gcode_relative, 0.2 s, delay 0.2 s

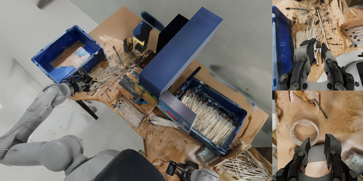R 296 -195 77, -10 33 -94, 95 30 0, 32. L 306 520 170, 81 -7 -58, -16 -98 -10, 11. Camera 180 28 1205, 25 23 -94, 69 -72 0

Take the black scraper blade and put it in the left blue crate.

T1 G91 G1 X-0.3 Y0.1 Z-0.1 A0.1 B0.1 C0.0 S33.1
T2 G91 G1 X-3.1 Y27.3 Z8.0 A-0.8 B3.4 C2.8 S0.0
